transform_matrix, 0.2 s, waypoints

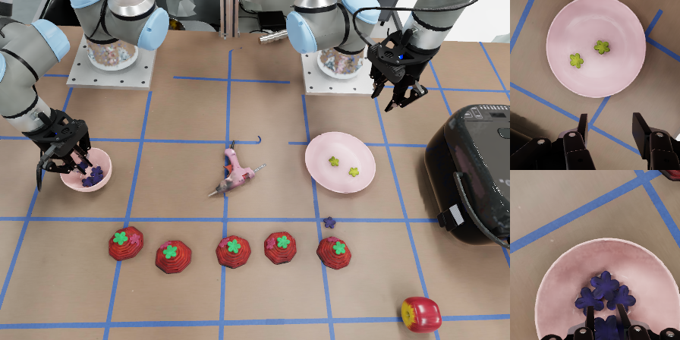R 434 -360 55, 9 21 -97, 89 -45 -1, 23. L 347 360 236, 0 0 -100, -86 -51 0, 44. Camera 857 11 802, -49 7 -87, 2 100 7
right matrix: 0.440 0.893 0.093 0.434 0.868 -0.450 0.209 -0.360 0.228 -0.012 -0.973 0.055; gripper: 0.023
left matrix: 0.507 -0.862 -0.001 0.347 -0.862 -0.507 -0.005 0.360 0.004 0.003 -1.000 0.236; gripper: 0.044

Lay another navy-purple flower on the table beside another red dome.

right matrix: 0.438 0.894 0.094 0.430 0.869 -0.448 0.208 -0.368 0.229 -0.010 -0.973 0.108; gripper: 0.000
left matrix: 0.505 -0.863 -0.001 0.347 -0.863 -0.505 -0.004 0.361 0.003 0.002 -1.000 0.236
